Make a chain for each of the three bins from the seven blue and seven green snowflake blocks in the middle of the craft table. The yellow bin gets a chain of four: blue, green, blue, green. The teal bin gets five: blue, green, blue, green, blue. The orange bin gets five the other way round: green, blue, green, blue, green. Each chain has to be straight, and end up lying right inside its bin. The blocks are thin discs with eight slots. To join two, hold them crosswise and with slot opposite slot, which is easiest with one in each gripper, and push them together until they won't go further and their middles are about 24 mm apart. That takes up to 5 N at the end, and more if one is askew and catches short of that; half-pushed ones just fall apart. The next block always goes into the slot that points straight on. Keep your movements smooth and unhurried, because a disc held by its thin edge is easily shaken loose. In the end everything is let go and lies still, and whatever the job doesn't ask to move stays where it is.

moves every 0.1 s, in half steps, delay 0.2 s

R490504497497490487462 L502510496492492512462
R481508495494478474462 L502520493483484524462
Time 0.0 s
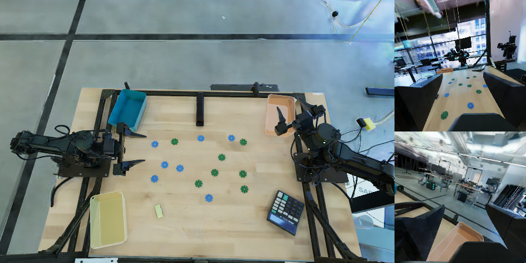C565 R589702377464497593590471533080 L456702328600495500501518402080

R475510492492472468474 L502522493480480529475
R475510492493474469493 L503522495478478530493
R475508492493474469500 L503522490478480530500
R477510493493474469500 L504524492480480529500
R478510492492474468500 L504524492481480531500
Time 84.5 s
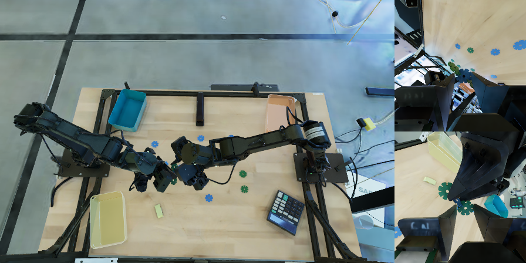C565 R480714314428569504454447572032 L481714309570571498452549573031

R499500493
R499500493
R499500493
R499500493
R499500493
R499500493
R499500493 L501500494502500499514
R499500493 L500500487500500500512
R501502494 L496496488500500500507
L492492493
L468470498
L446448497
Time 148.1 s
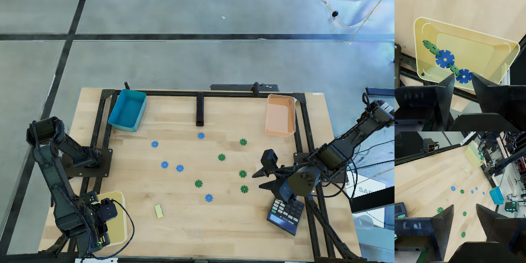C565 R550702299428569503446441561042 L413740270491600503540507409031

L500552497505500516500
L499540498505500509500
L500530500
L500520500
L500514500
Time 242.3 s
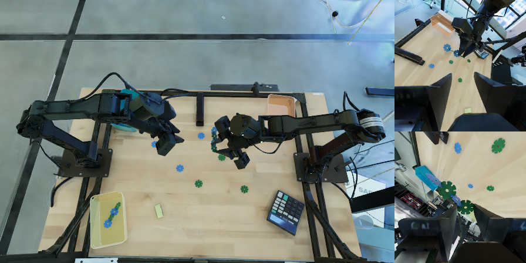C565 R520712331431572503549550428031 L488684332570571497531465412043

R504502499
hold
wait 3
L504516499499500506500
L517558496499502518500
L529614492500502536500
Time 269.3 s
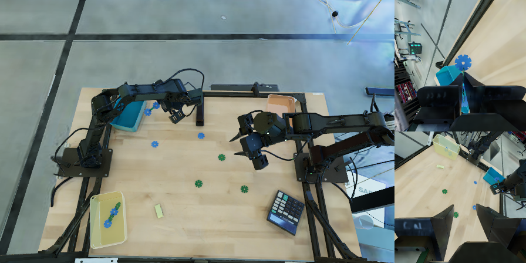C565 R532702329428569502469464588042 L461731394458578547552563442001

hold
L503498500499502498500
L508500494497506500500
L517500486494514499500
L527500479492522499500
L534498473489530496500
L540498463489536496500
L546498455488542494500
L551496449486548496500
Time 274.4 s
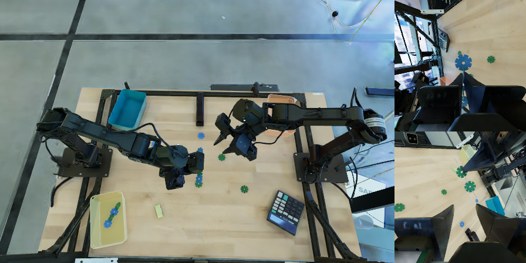C565 R518703328431569477429444543042 L503708309568573497427568505001

R467500506517460515500
R471500505514464514500
R475502507513470513500
R479500506512474511500
R485502504507482509500
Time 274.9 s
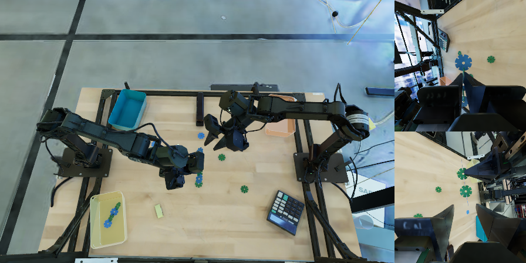C565 R511703330433564463428431510042 L503708309568573497427568505001

R491502502504488505500
R497502502
hold
hold
hold
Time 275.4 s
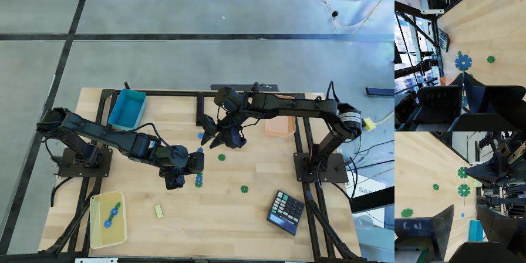C565 R509703331434563459430428501042 L503708309568573497427568505001

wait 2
R496504498501502502494
R492508493502502503494
R492512493504502502489
R493510495504500502489
R495508497503500500490
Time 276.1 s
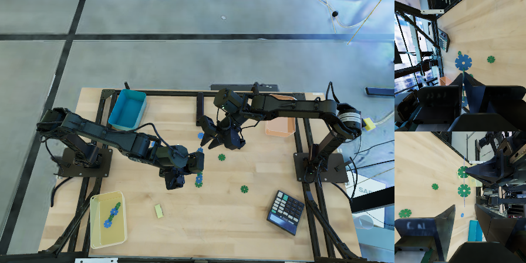C565 R508705330433563460431427500034 L503708309568573497427568505001

R493508495501500502495
R493508498
R495506497
R495506497
R495506497
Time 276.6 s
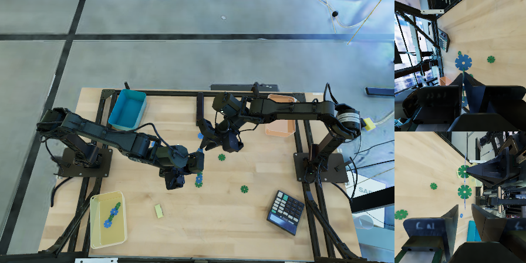C565 R506706329432563461432426499024 L503708309568573497427568505001

R495506497
R496506498
R495506497
R494506499
R495506497
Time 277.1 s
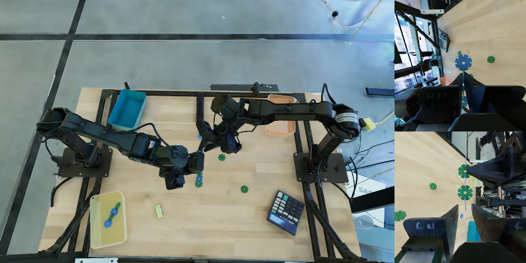C565 R505707328432563461432426499024 L503708309568573497427568505001

R495506497
R495504497
R496504498
R498502497500500500494
R498502501500500500494
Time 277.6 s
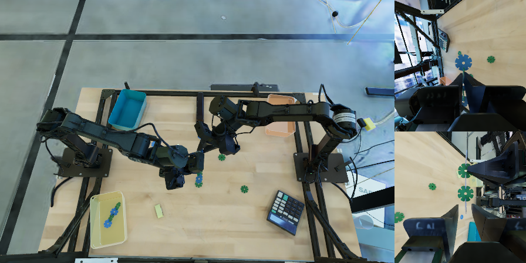C565 R504709328433563461432427499024 L503708309568573497427568505001

R500502500500500500489
R500502500500500500490
R500500500500500500491
R500500500500500500494
R500500500500500500495
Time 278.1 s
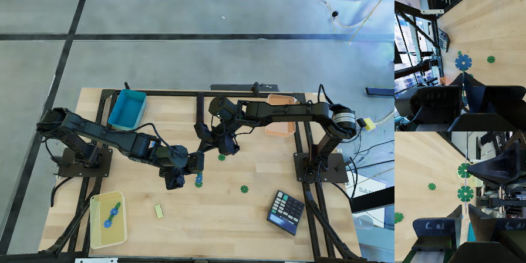C565 R504709327432563461432427499008 L503708309568573497427568505001

hold
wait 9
R500500497
R499500493
R501500494
R501500494
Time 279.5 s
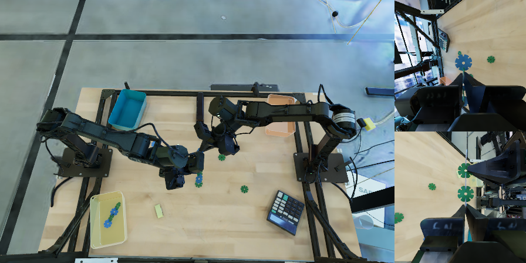C565 R504709327433563461432427500001 L503708309568573497427568505001

R499500493
R501500494
R501498494
R501500492
R499500493
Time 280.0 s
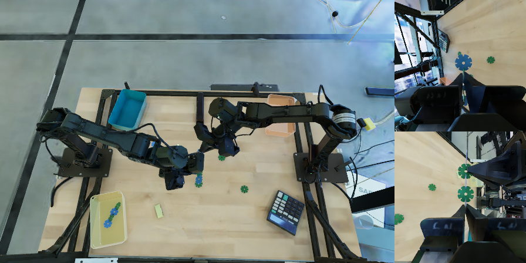C565 R504709326432563462432427500001 L503708309568573496427568505001

R500500490
R498500488
R500500490
R499500493
R502500493 L501502504
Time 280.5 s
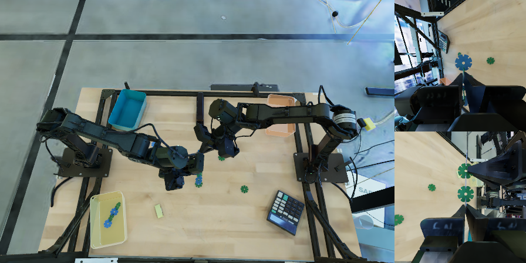C565 R504709326432563463432427500001 L503708308568573495427568505001

R501498494
R501500494
R501500494
R501500492
R501498492
R501498494
R501498494
R500500500
R501498507
R501498507
R501500507
R501498504
L499502496
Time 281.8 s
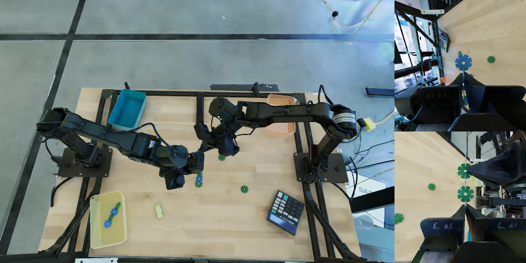C565 R504709327432563462432427500001 L503708309568573497427568505001

R500500500500500500519 L499502496
R500498500500500500519
R500500500500500500513
hold
hold
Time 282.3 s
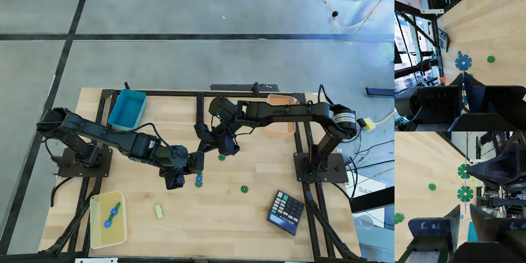C565 R504709327433563461432427500019 L503708309568573497427568505001

hold
hold
R501500502500500500515
R503498500500500500515
R508492504500500500517
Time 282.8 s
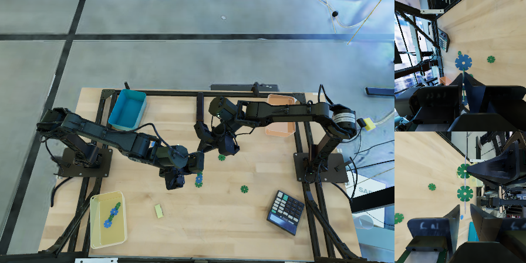C565 R504709327432563461432427500025 L503708309568573497427568505001

R515486509500500500509
R527476514500500500505
R536466520
R542462523
R544460523
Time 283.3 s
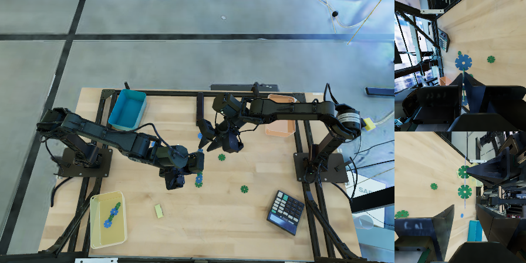C565 R509704330433563461432427500041 L503708309568573497427568505001

R526474513
R508490504
hold
hold
hold
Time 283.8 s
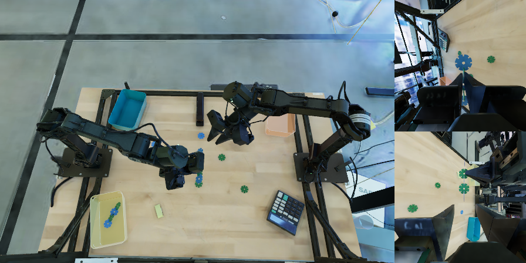C565 R514699333433563461432427500041 L503708309568573497427568505001

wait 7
L501502507
L500506526505498503500
L496512552511498507500
L489518576516498510500
L481526597520496515500
L470530613522496518500
L459532628523498522500
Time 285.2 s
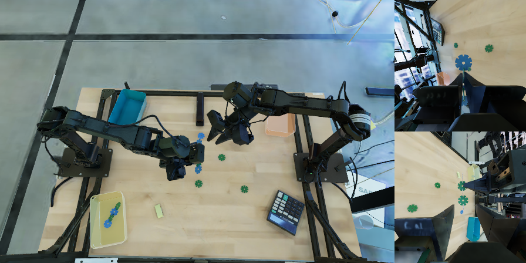C565 R514699333432563461432427500041 L501712324563578505422562509001

L443534637521498527500
L429534639519498531500
L413536634516500533500
L399534630515502534500
L387532618507502535500
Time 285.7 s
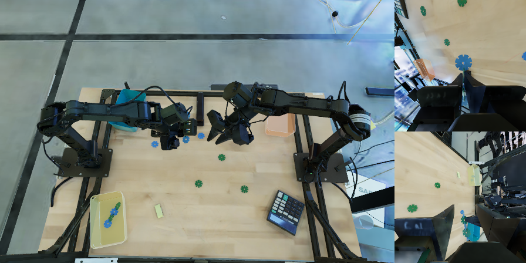C565 R514699333432563461432427500041 L485720358543588520410540517001

L379532605502502534500
L372528587498502532500
L368526569494504531500
L372522554491504527500
L378520539487504523500
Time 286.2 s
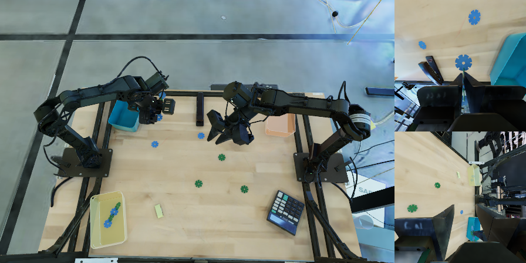C565 R514699333432563461432427500041 L454727382516597520403513519001

L386516524487504518500
L398512513486504514500
L410510506486504511500
L426508497486504508500
L444504494489504506500
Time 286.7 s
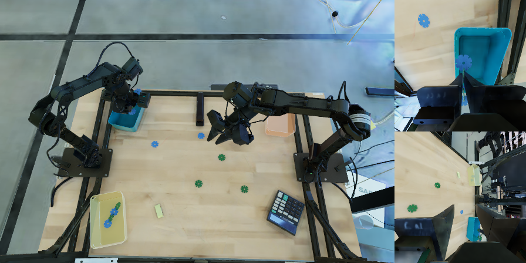C565 R514699333432563461432427500041 L426730388502600507402501522001

L459504494493502503500
L476502496
L490500497
hold
hold
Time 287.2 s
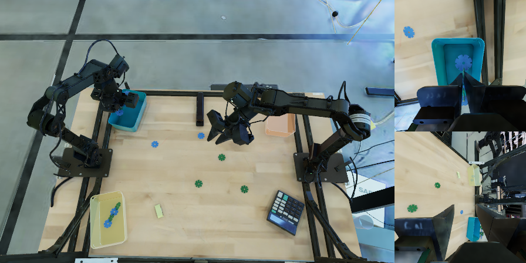C565 R514699333432563461432427500041 L417731387500600502403500523001

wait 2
L501524502500500510500
L504546499502500519500
L503558500505500522500
L502556503505500519500
L501556502504500517500
